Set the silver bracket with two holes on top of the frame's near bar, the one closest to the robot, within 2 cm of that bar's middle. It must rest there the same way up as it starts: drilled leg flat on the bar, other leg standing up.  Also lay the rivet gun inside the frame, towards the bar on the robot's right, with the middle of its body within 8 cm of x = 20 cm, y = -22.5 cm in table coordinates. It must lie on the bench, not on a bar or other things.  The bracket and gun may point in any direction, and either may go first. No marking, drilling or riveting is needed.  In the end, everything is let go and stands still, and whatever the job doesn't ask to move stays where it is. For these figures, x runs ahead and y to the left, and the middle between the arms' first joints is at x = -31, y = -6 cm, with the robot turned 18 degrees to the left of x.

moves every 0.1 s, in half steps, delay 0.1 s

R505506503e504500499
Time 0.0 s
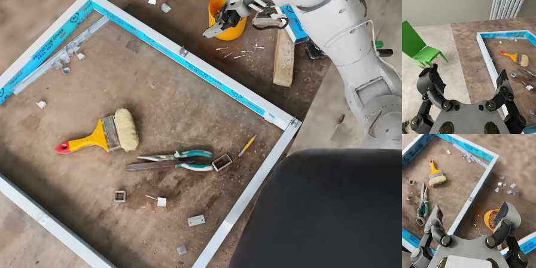C571 R496675390418556508508498600121e596681337 L406673216433528569571495571121e515698173

R524524509498502494500e515500492
R549550516497506487500e529502485
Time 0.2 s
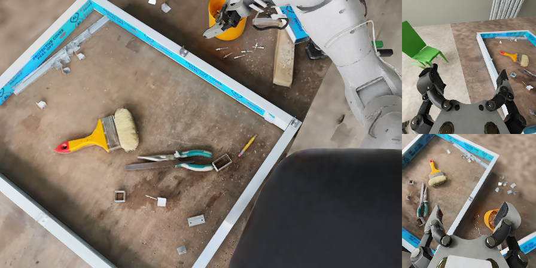C571 R498677390418557508509498600121e598682337 L406673216433528569571495571121e515698173

R576574523495508483500e544500477
R602592528493510477500e560496471
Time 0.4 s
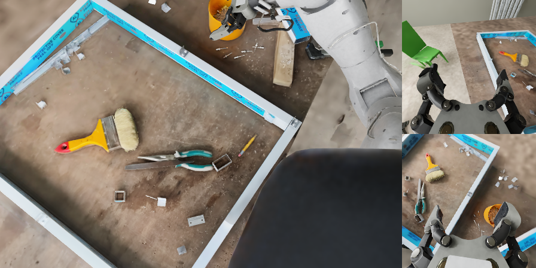C571 R505683392422562509511498599121e602681335 L406673216433528569571495571121e515698173

R626604528493512471500e569490466
R647604525495512467500e576482462
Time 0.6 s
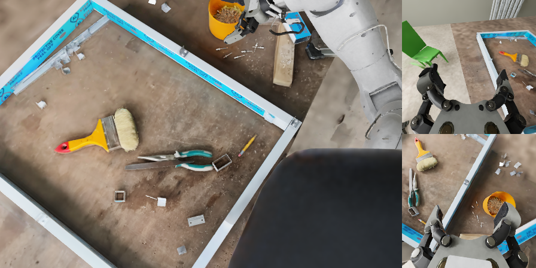C571 R517693395428569511514500599121e608681332 L406673216433528569571495571121e515698173

R669598522495514464500e580472461
R684588519495514461500e580462461
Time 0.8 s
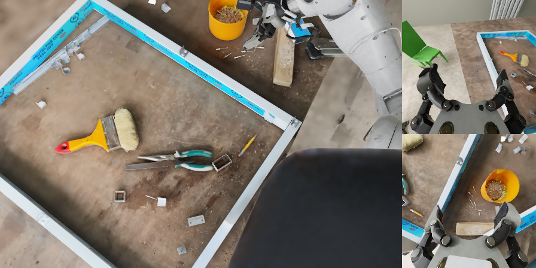C571 R533703398438577513519499598121e616678328 L406673216433528569571495571121e515698173

R693574514496512459500e579452463
R695554510496510459500e572444466
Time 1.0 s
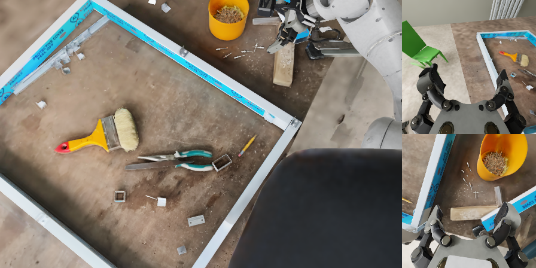C571 R551711399450585514522497597121e623674324 L406673216433528569571495571121e515698173

R689534506497508460500e567438470
R675514505498506462500e557434474
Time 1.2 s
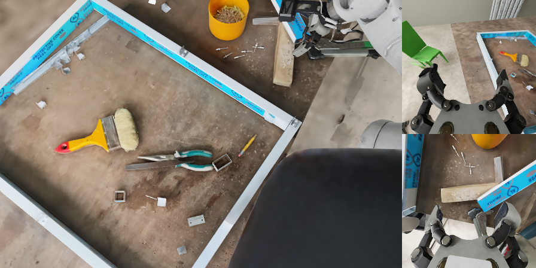C571 R570715400462591514524495597121e630668321 L406673216433528569571495571121e515698173

R657498503501504465500e548436479
R635486501502504469500e538440483
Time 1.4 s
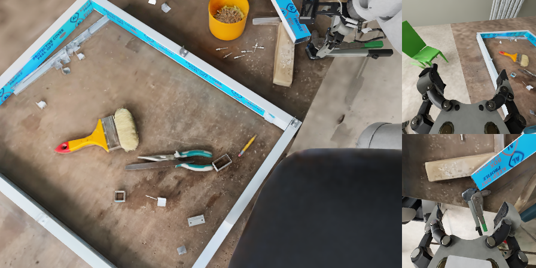C571 R586715401474595515525492597121e635662319 L406673216433528569571495571121e515698173

R610484501500502473500e529448488
R582486500498502480500e519462491
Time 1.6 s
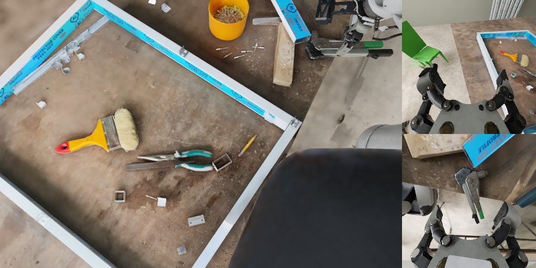C571 R598714401483597515525489596121e638657318 L406673216433528569571495571121e515698173

R548488500499502487500e510476496
R517494501e504490499
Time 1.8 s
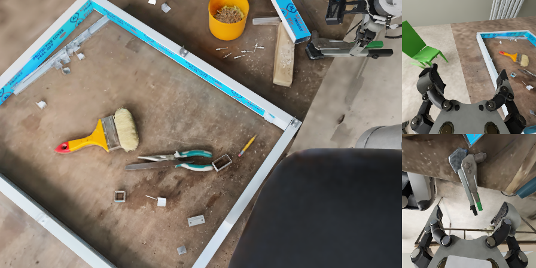C571 R603713401488598515525488596121e639654317 L406673216433528569571495571121e515698173

R504498502
hold
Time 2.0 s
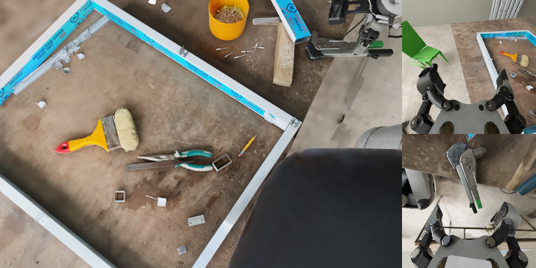C571 R604713401489598515525488596121e640654317 L406673216433528569571495571121e515698173

hold
hold
R497528505498492504460
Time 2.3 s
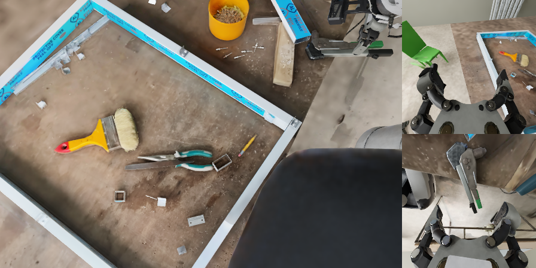C571 R604713401489598515525488596121e639654317 L406673216433528569571495571121e515698173

R492558509494484508460
R491564508491484508460e490492525
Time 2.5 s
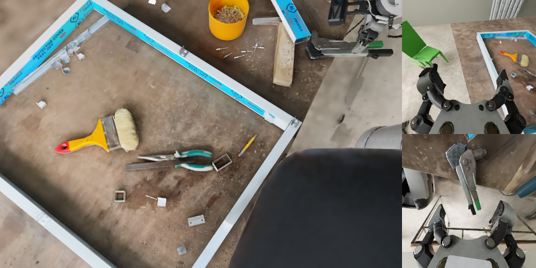C571 R603718402485598513519490598090e639654318 L406673216433528569571495571121e515698173

R489556509492490507478e495472528
R497550505496492501490
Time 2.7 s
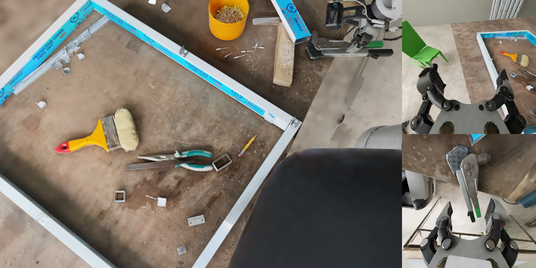C571 R602723403481598510516493598071e638653321 L406673216433528569571495571121e515698173

R498546501494494500500
R497534500496496501500e496478520
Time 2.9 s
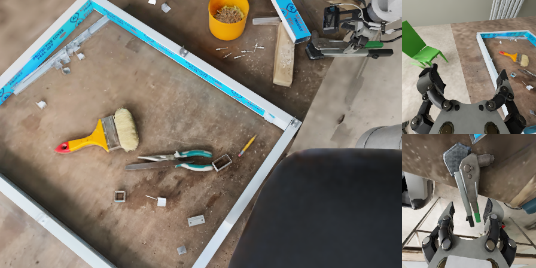C571 R601728403481598508514494599069e637651323 L406673216433528569571495571121e515698173

R497526500
R502524499
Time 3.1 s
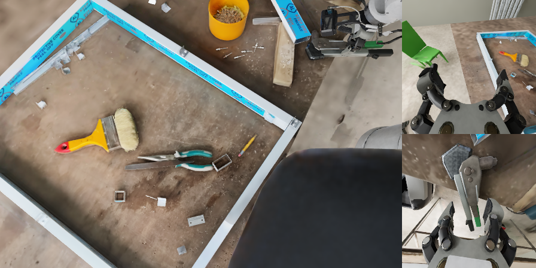C571 R601731403480598508513495599069e637650324 L406673216433528569571495571121e515698173

R497520500e498478513
R496516501e499470517
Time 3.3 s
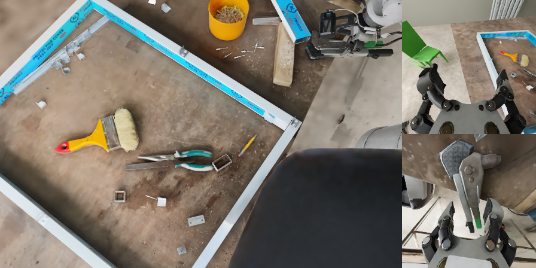C571 R600732404479598508513495599069e637648325 L406673216433528569571495571121e515698173

R503516497
R503516497
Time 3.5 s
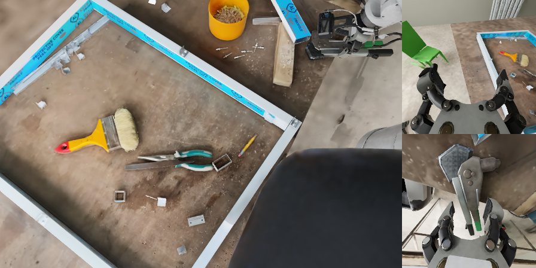C571 R600734404480598508513495599069e637646327 L406673216433528569571495571121e515698173

R497514500
R496512501e495484512
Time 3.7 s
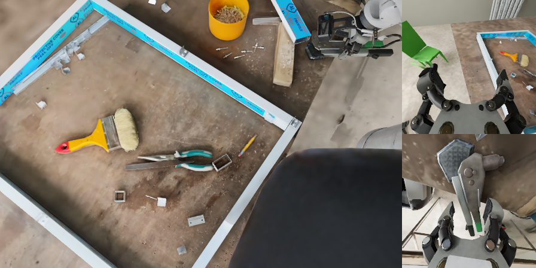C571 R601735403481598507513495599069e636646327 L406673216433528569571495571121e515698173

R497508503e496482511
R503504497
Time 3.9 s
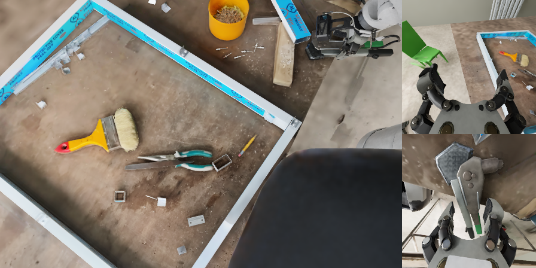C571 R600736404480598508512495599069e636645328 L406673216433528569571495571121e515698173

hold
hold
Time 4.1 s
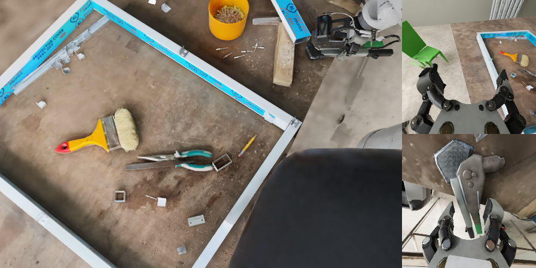C571 R600736404481598507512495599069e636644328 L406673216433528569571495571121e515698173

hold
hold
R500502500500500500460
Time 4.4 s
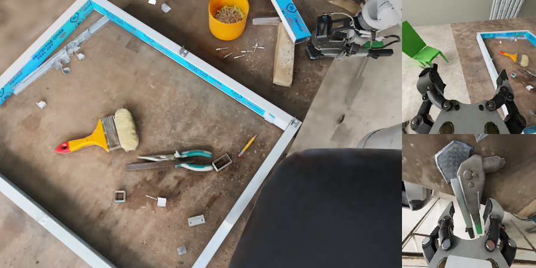C571 R600736404481598507512495599069e636644328 L406673216433528569571495571121e515698173

R500502500500500500460
R500500500500500500460
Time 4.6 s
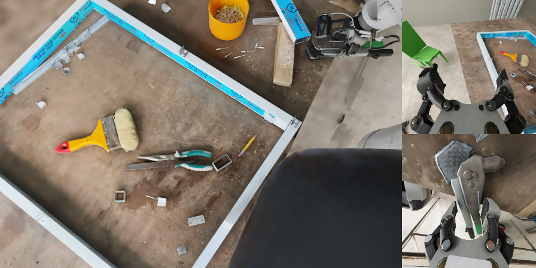C571 R600736404481598507512495599049e636644328 L406673216433528569571495571121e515698173

R500500500500500500460
R500500500500500500460
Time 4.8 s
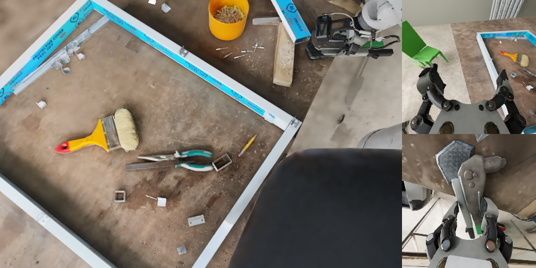C571 R600736404481598507512495599049e636644328 L406673216433528569571495571121e515698173

R501500502500500500460
hold
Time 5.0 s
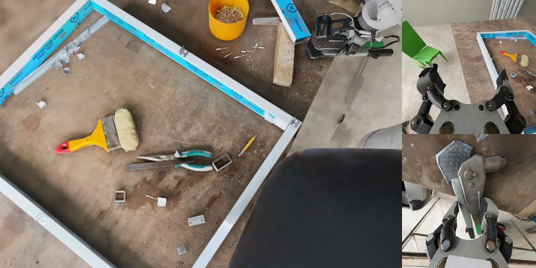C571 R600736404481598507512495599049e636644328 L406673216433528569571495571121e515698173

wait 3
R501500492
R501498486
R499470487
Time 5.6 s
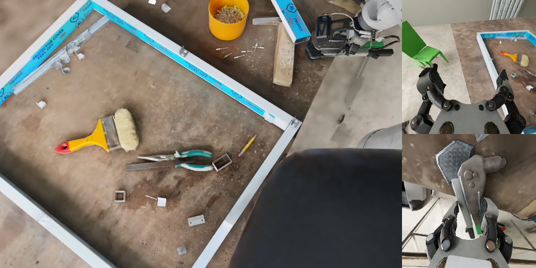C571 R600736403481598507512495599049e637644328 L406673216433528569571495571121e515698173

R500440494
R491410502
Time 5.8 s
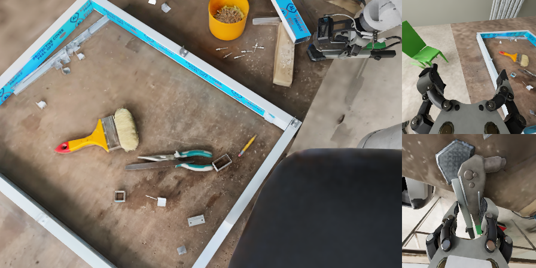C571 R600731401481598507513496599049e638642326 L406673216433528569571495571121e515698173

R489398499503500503490
R468400491504498510490e516500473
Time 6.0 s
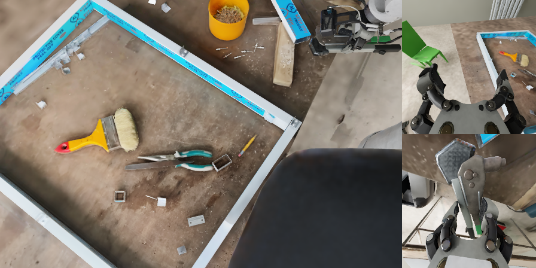C571 R599721401481598507513496599049e639640324 L406673216433528569571495571121e515698173

R450408485505498517490e513514470
R436412485506498522490
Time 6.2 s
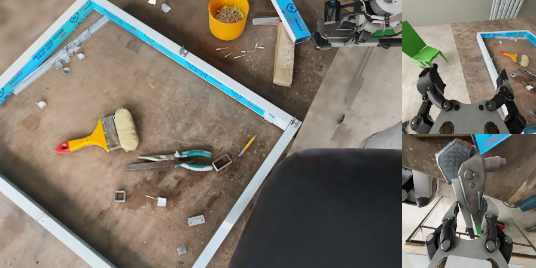C571 R595713399476597507512496599049e640640322 L406673216433528569571495571121e515698173

R439414485504498520490
R468450491504500510490e505510488
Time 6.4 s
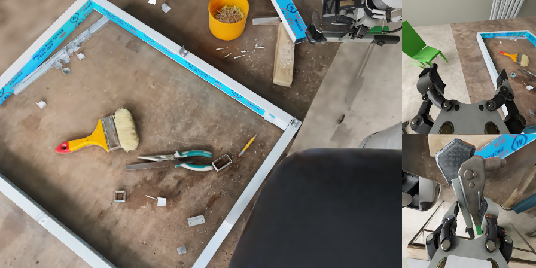C571 R588704397469595508512496599049e641640320 L406673216433528569571495571121e515698173

R493482498e502518493
R497496500
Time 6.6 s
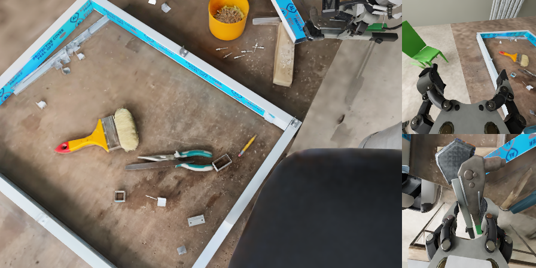C571 R588702397469595509513495599049e641641320 L406673216433528569571495571121e515698173

R496496501
R497496500
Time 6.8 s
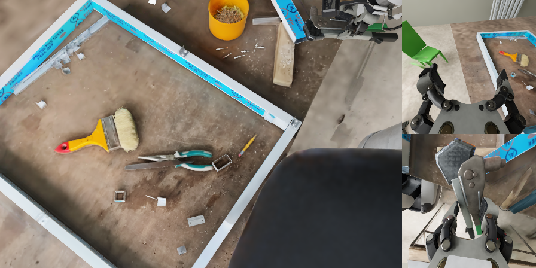C571 R587702397468594509513495599049e641641319 L406673216433528569571495571121e515698173

R497496500
R497496500
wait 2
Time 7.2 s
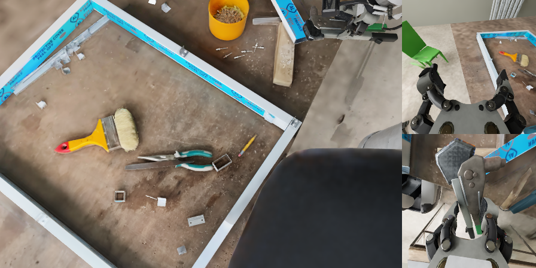C571 R587702397468594509512495599049e642641319 L406673216433528569571495571121e515698173

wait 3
R494500502e498500504
R473500505498500501490e493498517
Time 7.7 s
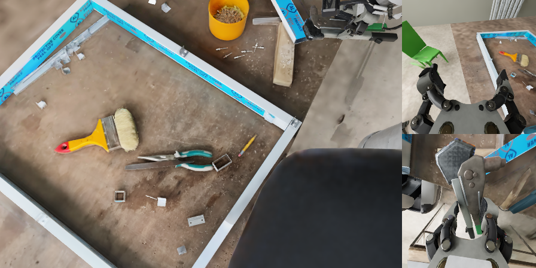C571 R587702397468594509513495599049e641641320 L406673216433528569571495571121e515698173

R443500511497500503490e484496533
R413502510495498504490e474494549
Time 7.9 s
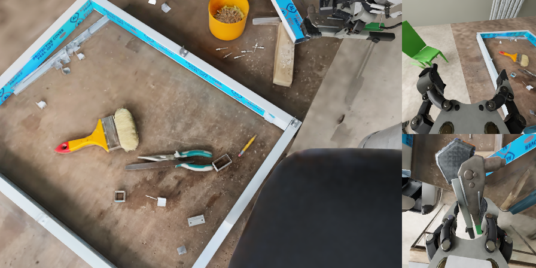C571 R582701398467594509514496599049e640641322 L406673216433528569571495571121e515698173

R389502510495498504490e465492560
R366502506495500504490e453490571
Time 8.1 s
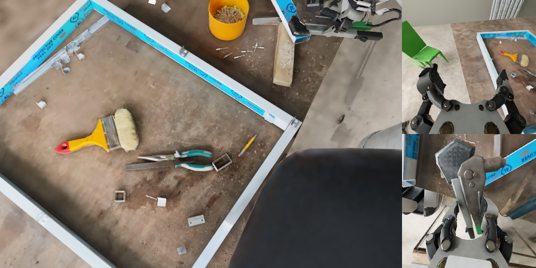C571 R572702400465594508515497599049e637640328 L406673216433528569571495571121e515698173

R350502496494500502490e443488577
R339504484493498501490e431486582
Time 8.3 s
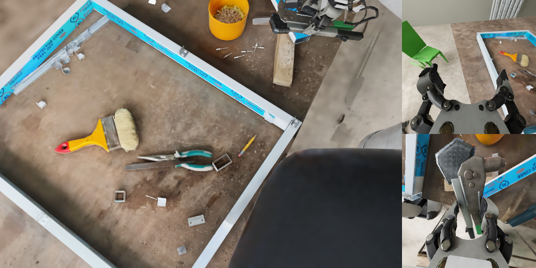C571 R558702400464593507517500598049e631639335 L406673216433528569571495571121e515698173

R332506472494498500490e418484583
R330508458495498497490e407482579
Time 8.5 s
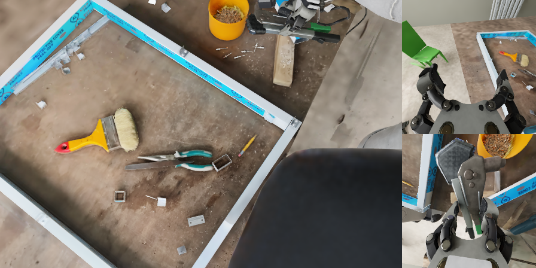C571 R542702398464593505519502598049e624638343 L406673216433528569571495571121e515698173

R334512444495498494490e397480574
R340514433496498493490e390480565
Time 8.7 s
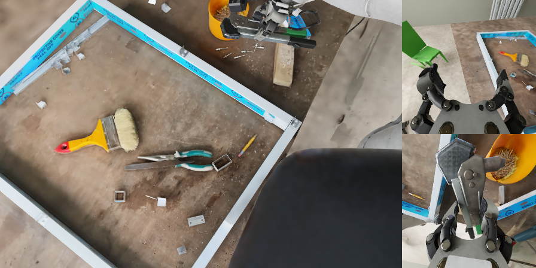C571 R525703393465594504521504598049e614636350 L406673216433528569571495571121e515698173

R355518423498498491490e386480555
R368520414499500490490e387480544
